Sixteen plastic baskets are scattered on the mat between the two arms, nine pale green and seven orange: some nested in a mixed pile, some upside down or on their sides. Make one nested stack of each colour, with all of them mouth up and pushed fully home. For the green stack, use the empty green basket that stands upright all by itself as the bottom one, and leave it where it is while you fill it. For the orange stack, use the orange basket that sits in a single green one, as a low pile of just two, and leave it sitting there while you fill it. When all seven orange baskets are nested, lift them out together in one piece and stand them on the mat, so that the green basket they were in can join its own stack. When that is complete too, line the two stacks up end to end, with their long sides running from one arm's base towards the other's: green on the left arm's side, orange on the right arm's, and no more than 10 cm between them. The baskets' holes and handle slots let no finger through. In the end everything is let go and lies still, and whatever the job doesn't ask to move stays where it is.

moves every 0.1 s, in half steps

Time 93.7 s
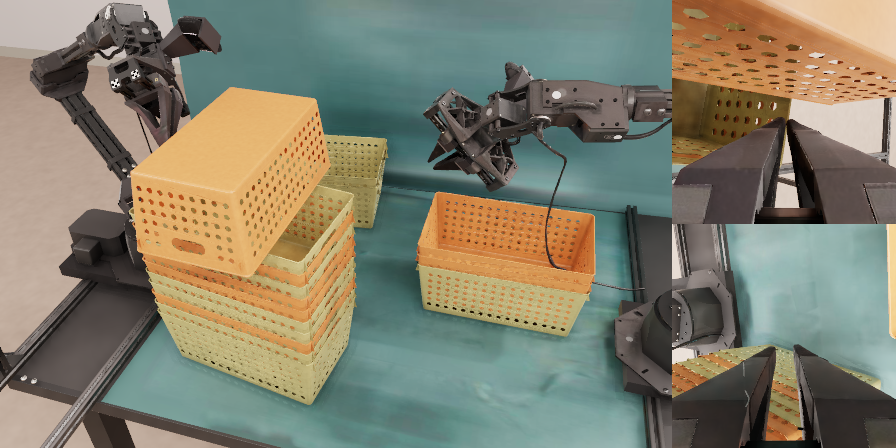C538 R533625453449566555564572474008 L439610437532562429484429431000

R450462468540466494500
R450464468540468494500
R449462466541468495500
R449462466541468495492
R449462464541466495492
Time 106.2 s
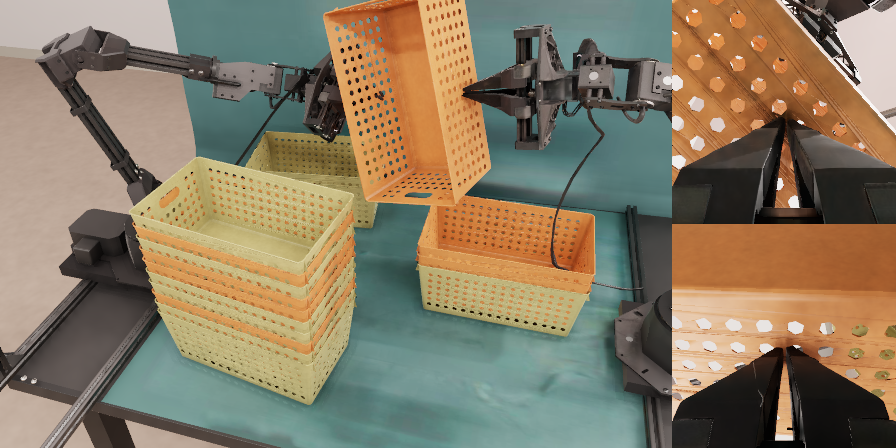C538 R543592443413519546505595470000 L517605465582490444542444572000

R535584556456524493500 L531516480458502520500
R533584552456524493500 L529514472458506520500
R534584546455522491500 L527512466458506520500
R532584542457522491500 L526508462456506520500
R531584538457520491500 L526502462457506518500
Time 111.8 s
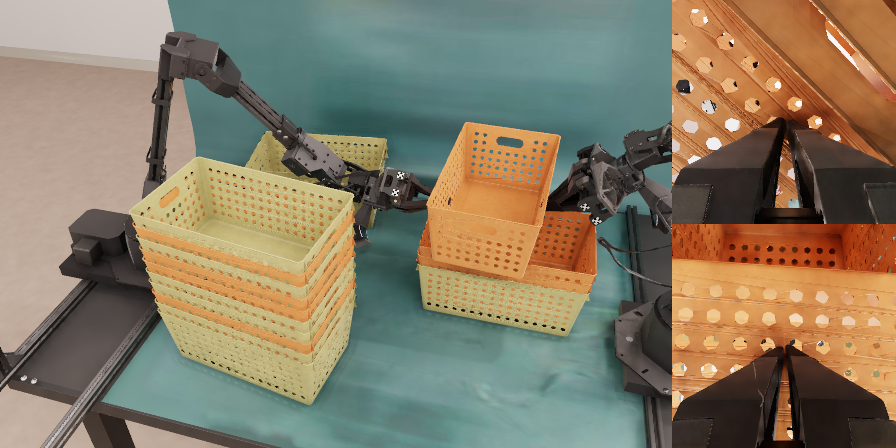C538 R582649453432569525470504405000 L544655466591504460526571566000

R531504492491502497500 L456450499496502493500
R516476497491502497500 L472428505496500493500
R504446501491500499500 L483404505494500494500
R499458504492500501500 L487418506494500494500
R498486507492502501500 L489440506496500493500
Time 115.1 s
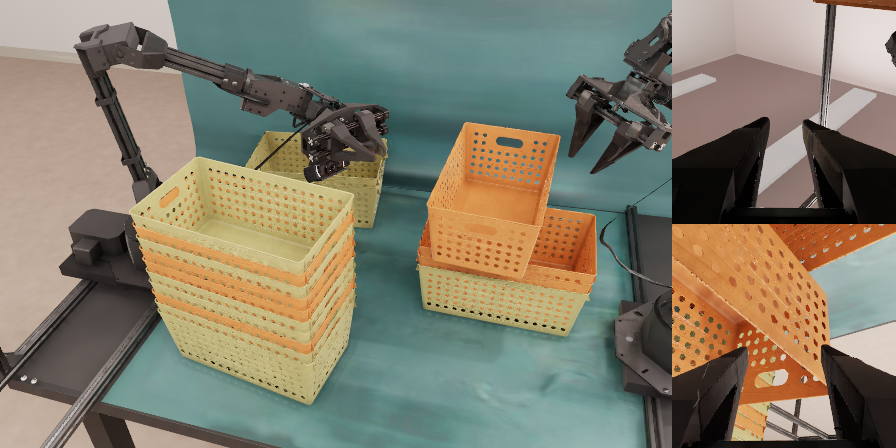C538 R589625449456589489554517418039 L513622451556507418583498556017

R478476511510456486500 L475472474532524475500
R478476511510456486500 L474470472531526473500
R480476511510456486500 L474472471534526475505
R480476509511458488500 L473474469534526475505
R480474509513458488500 L474472471533526473505
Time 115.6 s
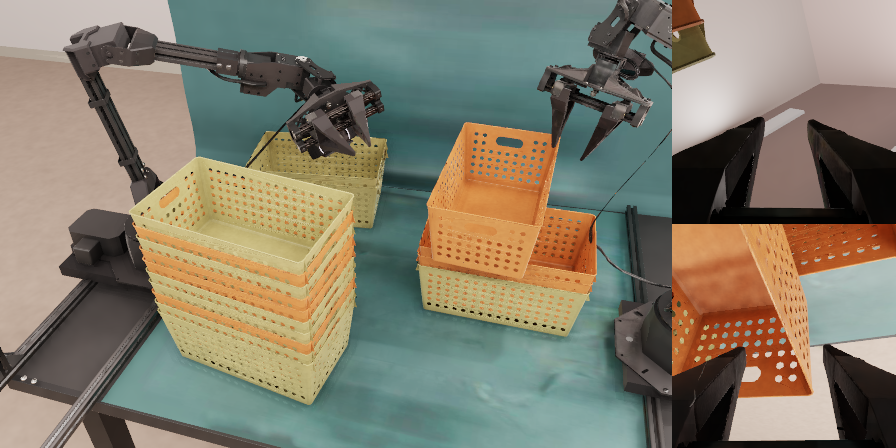C538 R584622452470594482579514441040 L506616446542519411589472536022

R478476509513456488500 L474474471533526473500
R479476507511460488500 L474476471531526473500
R483478505510466491500 L473478469531526473500
R492482501507478496500 L473480469533526473505
R499486498506490498500 L474482471533526473505
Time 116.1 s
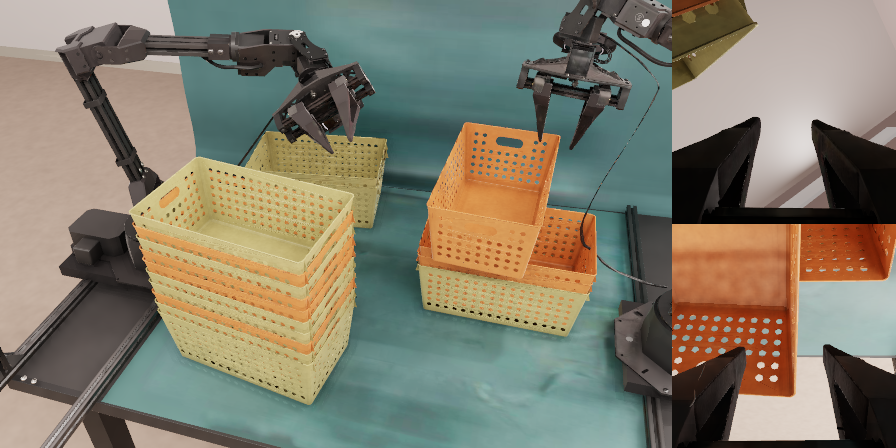C538 R579620454481596480592510461040 L498612440529534411587452510027

R501488497504496501500 L473488469533528473506
R503490495 L474492471531526473500
R503490495 L473494469531528473500
R503488495 L476494470531528471500
R502490493 L476496470531528471505
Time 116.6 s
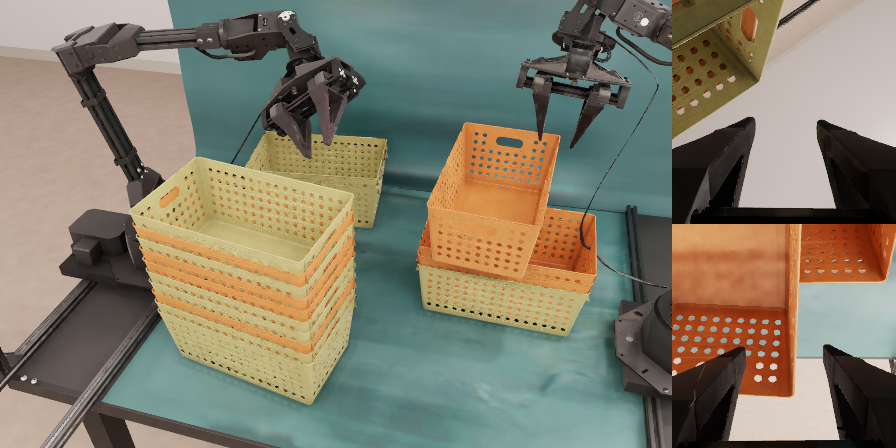C538 R579619454481596480592510462040 L490611434518551416576439480032

R503492495 L476500472531526471505
R501494497 L474498472531526471505
L476498472531528471500
L476498470531528471500
L476496472531528471500
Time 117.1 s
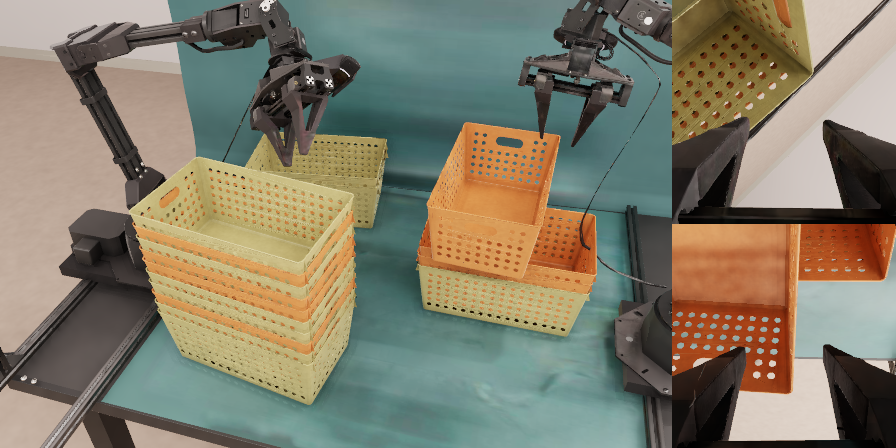C538 R580618454481596481592511463040 L483611430513567427559435452038

L476498472531528471500
L476498472531530471500
L477498474531530471500
L477500474531530471500
L477498474531530471500
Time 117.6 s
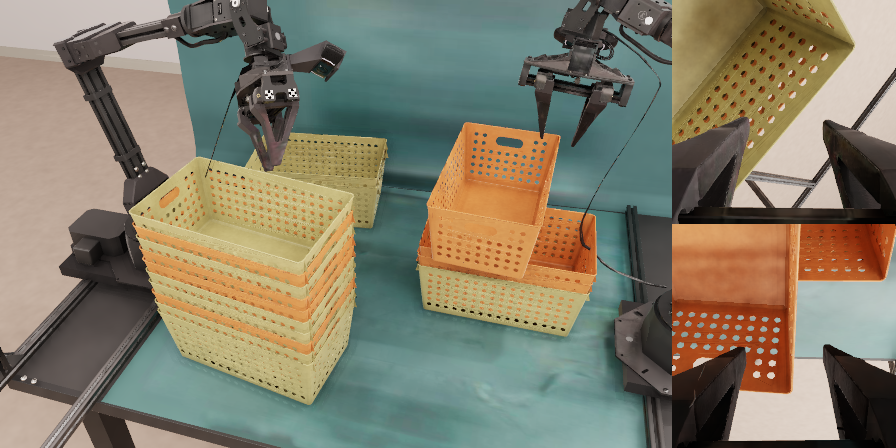C538 R580618454481596481592511463040 L475611425512580441535441427038

L479496473531530471500
L479500473531530471500
L481502473531530471500
L480502471531530473500
L483504472531530473500
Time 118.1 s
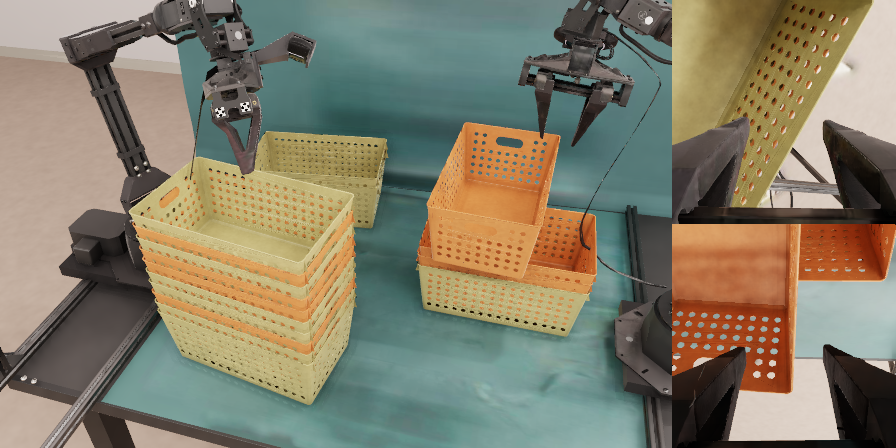C538 R580618454481596482592511463040 L468611422517589457509455411038

L483504472531530473500
L484504469531530473500
L481504468531530473500
L481504468531530473500
L481506468531530473500
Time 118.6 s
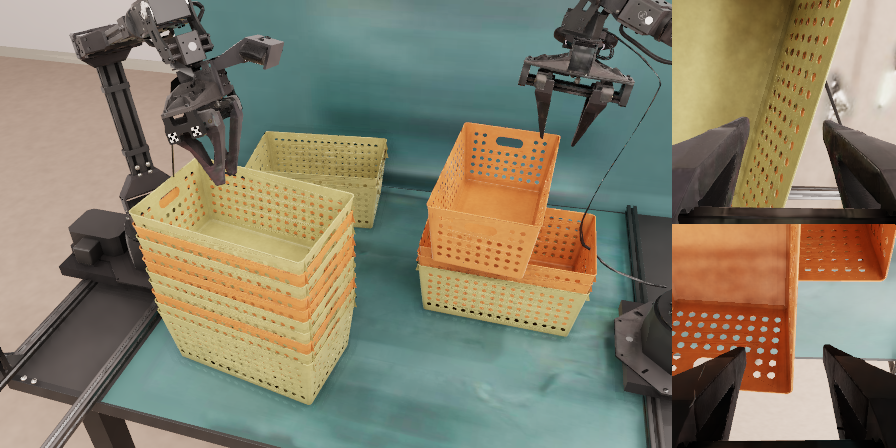C538 R580618454481596482592511463040 L461611418526593473484477404038

L481506468531530473500
L491506473521522481500
L494504475520518483500
L499504477518516484500
L494504475518518484500
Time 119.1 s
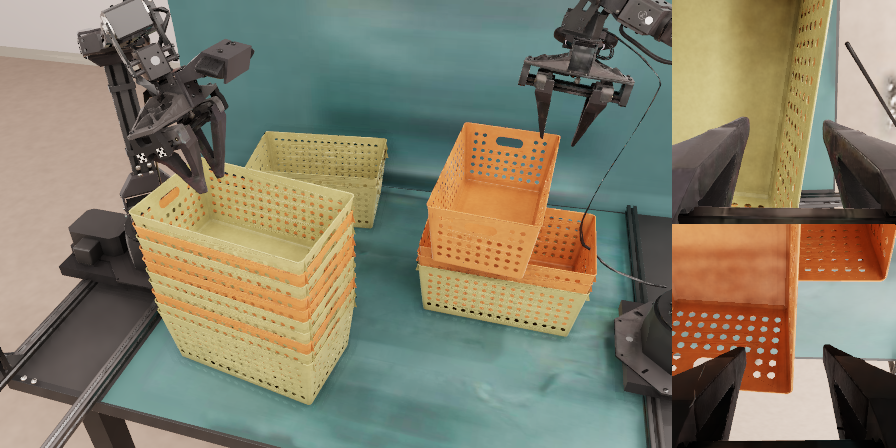C538 R580618454481596482592511463040 L457611416534593484469494405038

L495504477516516484500
L497502476514514485500
L495504478515514487500
L495502477515516487500
L497502478513514488500
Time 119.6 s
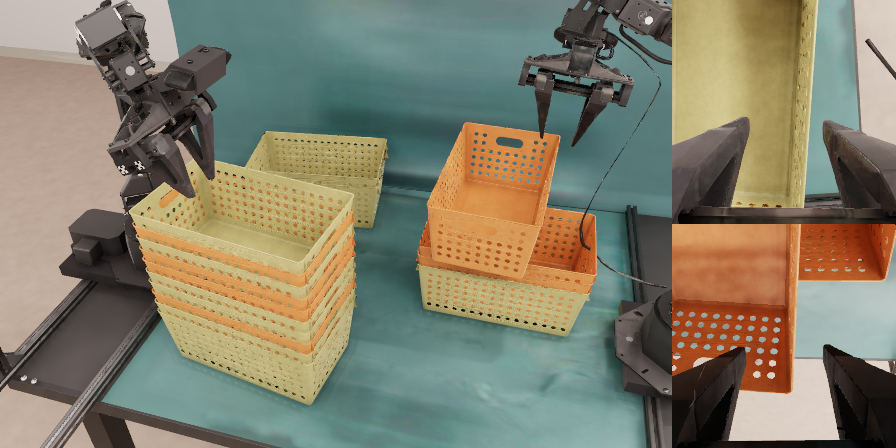C538 R580618454481596482592511463040 L455610414540591489462506408038

L502502480507510489500
L505504482504506492500
L507504483503504495500
L505504484503504495500
L507504483503504495500
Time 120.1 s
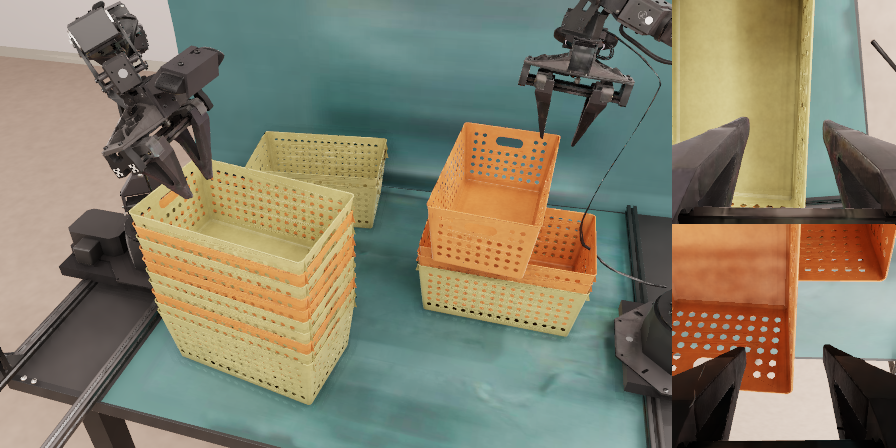C538 R580618454481596482592511463040 L454610414541591490460509409038

L507504483503504497500
L504502486
L504500492
hold
hold
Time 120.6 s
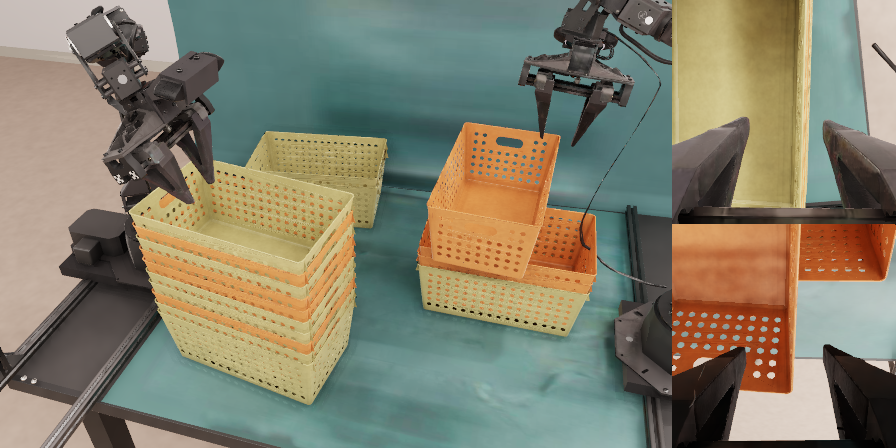C538 R580618454481596482592511463040 L455611412542590491459510409038

hold
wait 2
R498530501
R496560501
R498558501
R501564497500500500494
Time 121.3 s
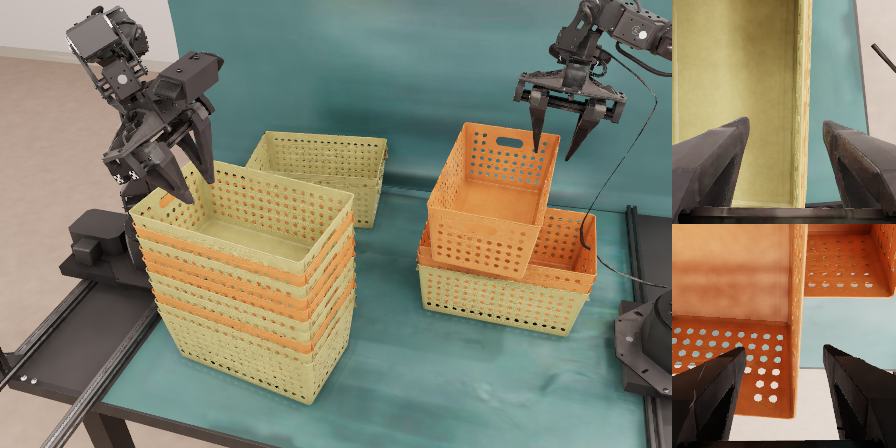C538 R579626455480596482592512463039 L455611412542590491459510409038

R501568496500500500494
R503552495
R503540495499500498494
R503536497499500498495
R503526495
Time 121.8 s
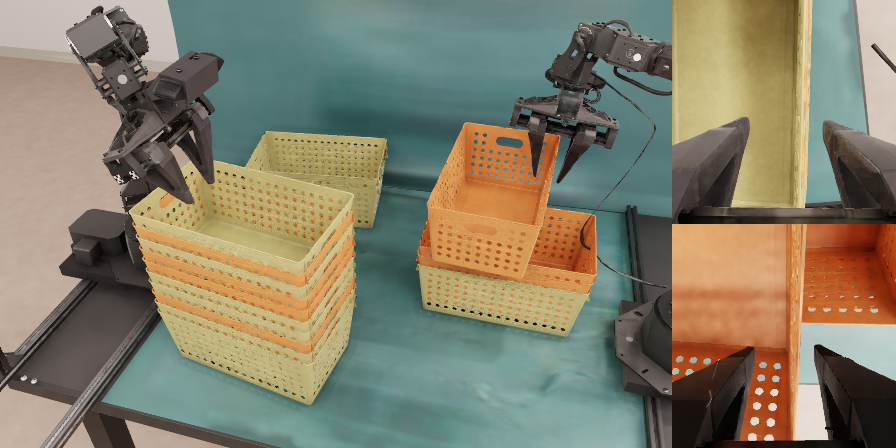C538 R579636455480596482592512462030 L455611412542590491459510409038

R503514495
R503506495
R503504495
R503504497
R503504495
R503502495500498500470
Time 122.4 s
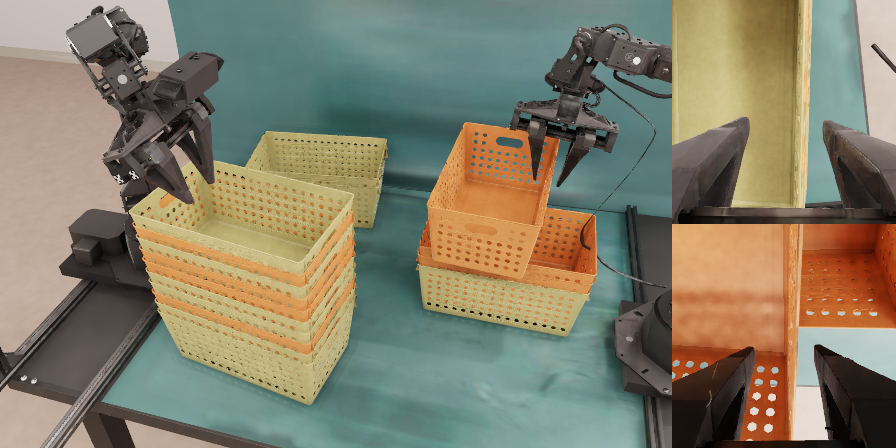C538 R579637454481596482592511462024 L455611412542590491459510409038

R501502497500500500470
R501502497500500500484
hold
hold
hold
R500486500
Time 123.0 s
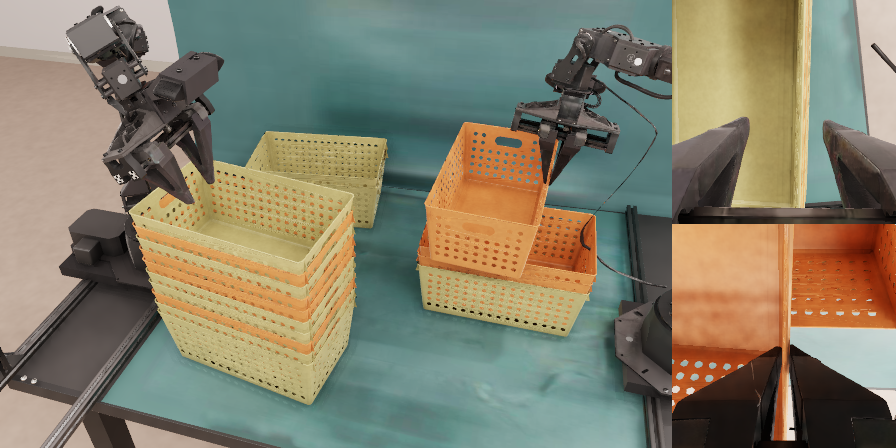C538 R579637454481596482592512463002 L455611412542590491459510409038

R500470500
R501452502
R497440503
R495456504
R496476506
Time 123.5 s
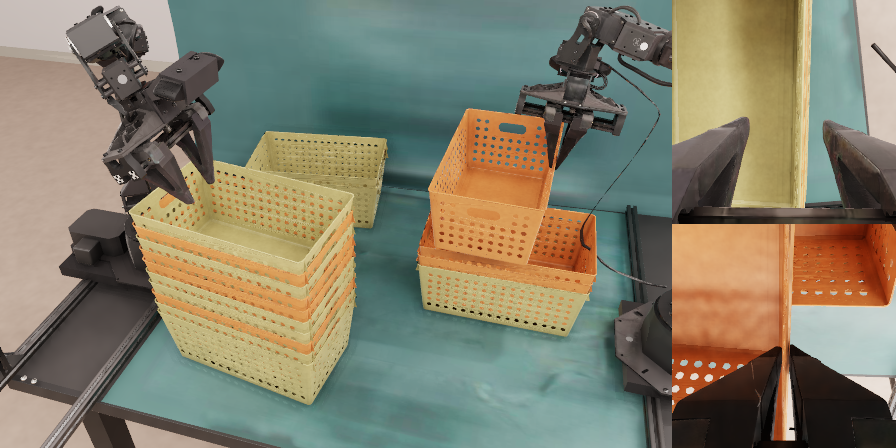C538 R580629453481596481592511464002 L455611412542590491459510409038

R496490506
R494494506
R493494504
R495494504
R497494503
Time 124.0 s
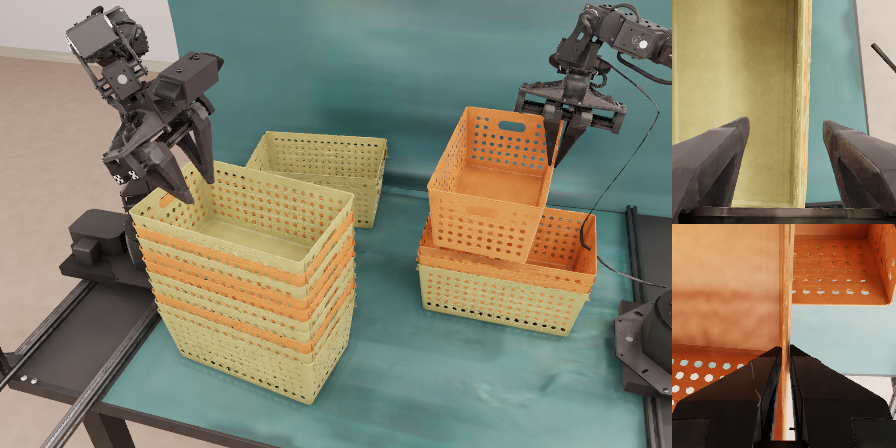C538 R579629454481596482592511463002 L455611412542590491459510409038

R497496503
hold
hold
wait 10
R499492504501488502499
R497482511503476503499
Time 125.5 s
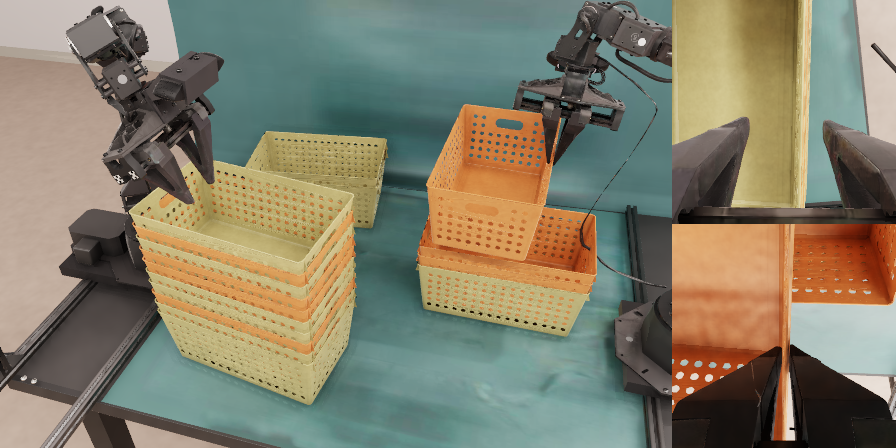C538 R579627454481596481594512467002 L455611412542590491459510409038

R497478516504464505499
R498476520504460505499
R498480521501458504499
R498484521501456502499
R498488521500456500499
